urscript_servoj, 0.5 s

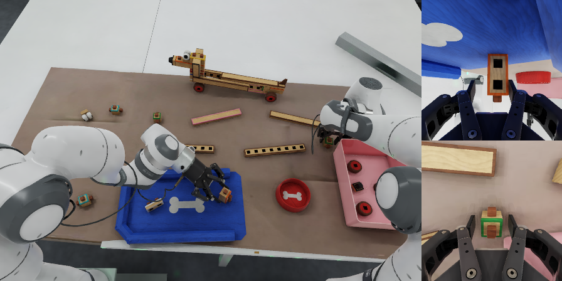R joints -11 20 3 -113 -2 132 2, 600 -477 20, -1 0 -100, -12 -99 0, 57. L joints -8 15 -31 -131 -70 123 -45, 326 -40 56, -41 -76 -50, 88 -47 -1, 55. Camera 0 -1 975, 51 1 -86, 6 -100 2
servoj([-0.1968, 0.3574, 0.0577, -1.9780, -0.0374, 2.3076, 0.0314]) # right
rq_move(90) # right
servoj([-0.1355, 0.2555, -0.5387, -2.2950, -1.2131, 2.1496, -0.7791]) # left
rq_move(94) # left

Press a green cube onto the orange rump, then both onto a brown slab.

servoj([-0.2018, 0.3407, 0.0593, -2.0109, -0.0274, 2.3397, 0.0127]) # right
rq_move(116) # right
servoj([-0.1508, 0.3043, -0.5372, -2.2635, -1.2210, 2.1792, -0.7633]) # left
rq_move(117) # left
